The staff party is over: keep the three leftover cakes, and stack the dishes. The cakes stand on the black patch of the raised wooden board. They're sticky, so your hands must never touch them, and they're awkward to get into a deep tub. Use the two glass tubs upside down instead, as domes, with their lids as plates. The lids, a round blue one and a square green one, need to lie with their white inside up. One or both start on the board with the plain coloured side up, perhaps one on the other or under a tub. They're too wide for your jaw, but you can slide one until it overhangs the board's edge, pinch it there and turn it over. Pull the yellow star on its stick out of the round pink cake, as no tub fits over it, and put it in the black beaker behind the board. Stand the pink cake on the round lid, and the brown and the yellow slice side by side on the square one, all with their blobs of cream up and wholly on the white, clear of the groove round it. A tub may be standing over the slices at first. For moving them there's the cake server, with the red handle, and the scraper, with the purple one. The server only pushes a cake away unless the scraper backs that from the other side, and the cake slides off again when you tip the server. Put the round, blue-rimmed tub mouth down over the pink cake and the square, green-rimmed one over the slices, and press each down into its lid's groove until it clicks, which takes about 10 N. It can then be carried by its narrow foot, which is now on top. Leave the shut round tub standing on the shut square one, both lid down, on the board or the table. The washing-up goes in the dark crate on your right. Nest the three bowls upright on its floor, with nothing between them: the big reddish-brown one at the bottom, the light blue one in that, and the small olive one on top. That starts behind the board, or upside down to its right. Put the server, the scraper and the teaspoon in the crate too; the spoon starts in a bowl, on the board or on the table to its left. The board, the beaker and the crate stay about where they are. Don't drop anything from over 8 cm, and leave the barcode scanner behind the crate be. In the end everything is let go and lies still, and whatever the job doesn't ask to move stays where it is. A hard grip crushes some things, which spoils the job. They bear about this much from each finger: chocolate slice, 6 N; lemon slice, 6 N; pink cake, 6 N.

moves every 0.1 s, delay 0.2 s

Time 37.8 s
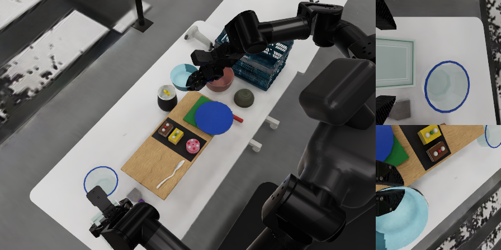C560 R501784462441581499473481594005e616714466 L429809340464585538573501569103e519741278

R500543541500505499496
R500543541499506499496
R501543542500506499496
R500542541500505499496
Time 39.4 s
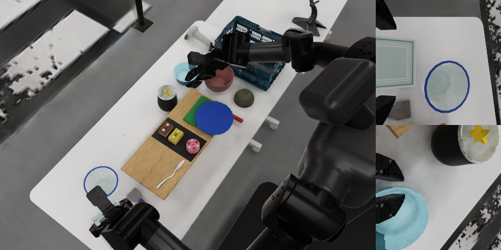C560 R501826497443582508487482597021e598728452 L429809340464585538573501569103e519741278

hold
R500488500
R500475500
R497466500
R494465498
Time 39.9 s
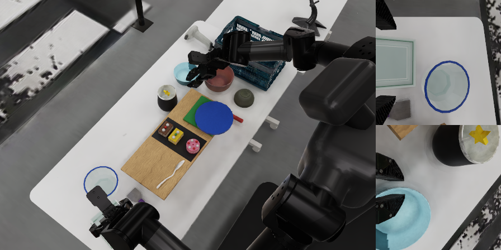C560 R502823498444582508488482598022e600727454 L429809340464585538573501569103e519741278

R495479499
R496491500
hold
hold
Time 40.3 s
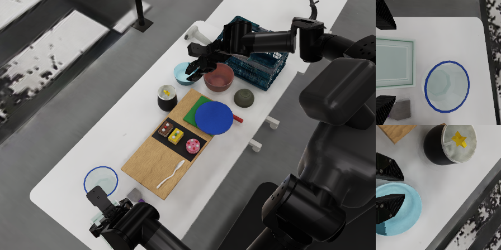C560 R501814497443582508487482598022e605724459 L429809340464585538573501569103e519741278

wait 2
R497487476499496499500
R494474451498493498500
R489466438498490499500
R489465437498489499500
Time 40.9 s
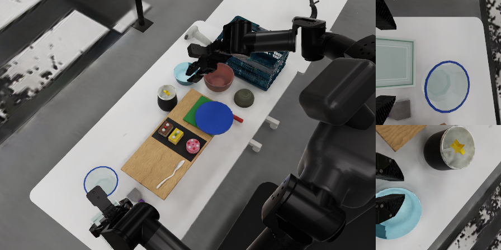C560 R501810488445583504483484597022e607722460 L429809340464585538573501569103e519741278

R490469440498490499500
R489473438498490499500
R490481436498491499500
R489487433498490499500e485509490
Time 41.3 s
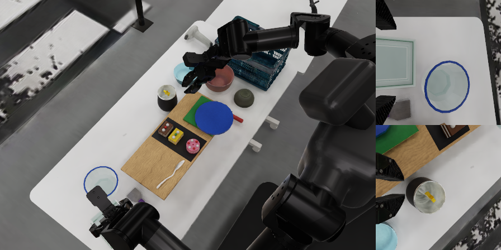C560 R497798464447585494470488594022e607720461 L429809340464585538573501569103e519741278

R490494432498490498500e482513486
R491497430497491498500
R491499431498491499505
R492499432498491499505
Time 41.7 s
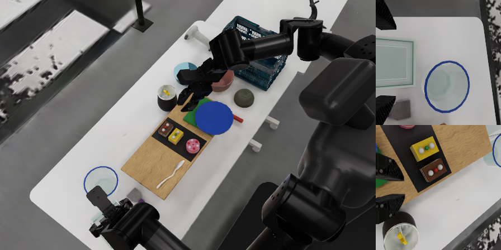C560 R493795436451586485457491590022e600723457 L429809340464585538573501569103e519741278

R493501431497490498500
R492501432497490498500
R492500432498491498500
R493500433498491498500
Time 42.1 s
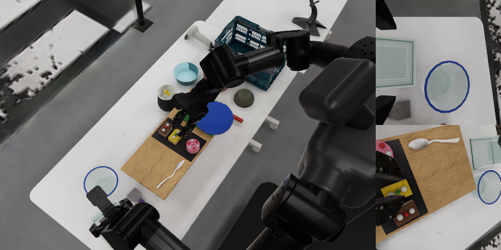C560 R489795408455586476445495584026e590726448 L429809340464585538573501569103e519741278

R493500440498492498500
R494501449499493498500
R496500465499495498500
R498500478499497499500
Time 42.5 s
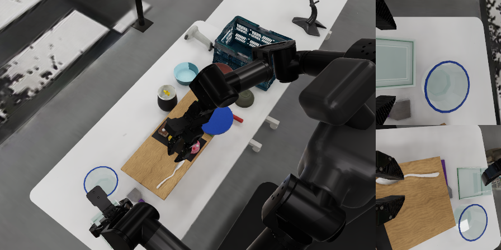C560 R485795383461586469436499577026e580727439 L429809340464585538573501569103e519741278

R499501493
R500501497
hold
hold
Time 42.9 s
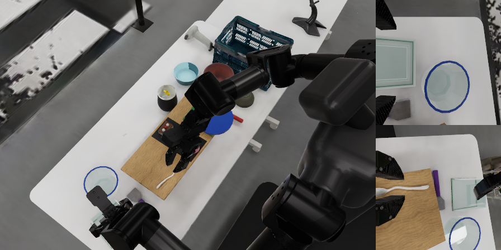C560 R485795378462586467434500575026e576727434 L429809340464585538573501569103e519741278

R498515499500498500500
R496529498500496500500
R499534498501497499500
R499531497
R499522496
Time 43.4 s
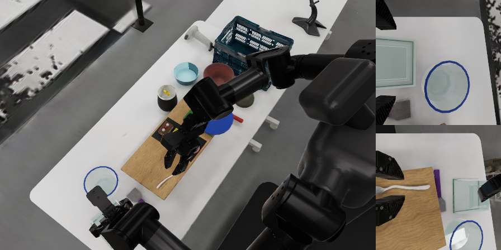C560 R483803378463586466432499573026e576728433 L429809340464585538573501569103e519741278

R500516498
R500507499500500499474
R501503498500499499474
R500501499500499500483
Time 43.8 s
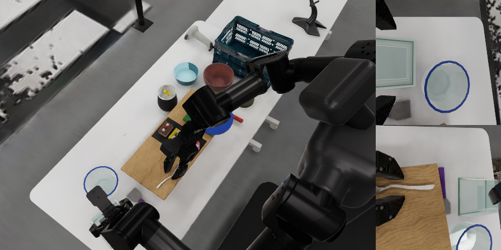C560 R483810377463587466432500573018e576730431 L429809340464585538573501569103e519741278

R500501501500500500495
R501501501500500500495
R501501501500500500495
R501496501
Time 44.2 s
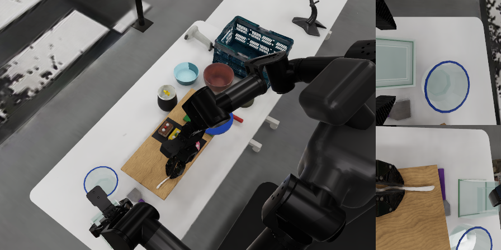C560 R483810377464587466431500572006e576729430 L429809340464585538573501569103e519741278

R501491501
R499480500
R497471499
R496465499
R496463500
